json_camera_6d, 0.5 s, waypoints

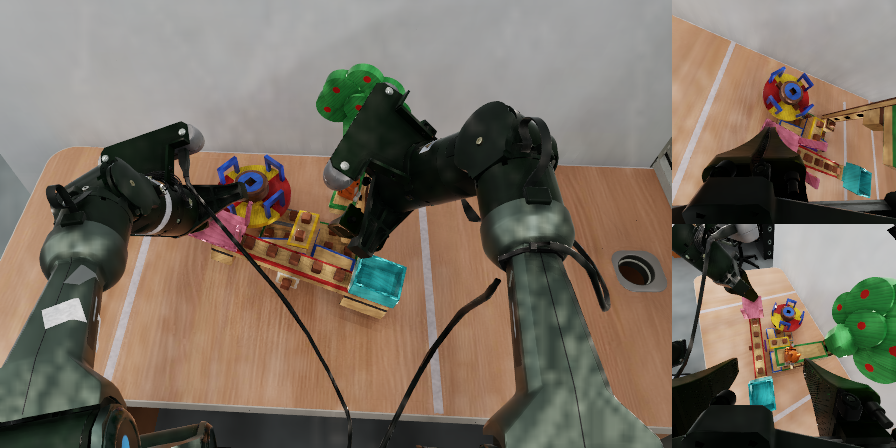R 23 -30 609, -52 14 84, 45 -79 41, 79. L -172 -14 693, 17 2 98, 95 -28 -16, 0. Camera 712, 0 -58 -81
{"right": {"position": [0.023, -0.030, 0.609], "rotation": [-0.727, -0.593, -0.345, 0.452, -0.792, 0.410], "gripper": 0.079}, "left": {"position": [-0.172, -0.014, 0.693], "rotation": [-0.273, -0.959, 0.071, 0.946, -0.281, -0.161], "gripper": 0.000}}

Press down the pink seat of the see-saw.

{"right": {"position": [0.023, -0.030, 0.610], "rotation": [-0.728, -0.593, -0.344, 0.452, -0.793, 0.409], "gripper": 0.080}, "left": {"position": [-0.190, 0.003, 0.724], "rotation": [-0.276, -0.958, 0.082, 0.948, -0.285, -0.144], "gripper": 0.000}}
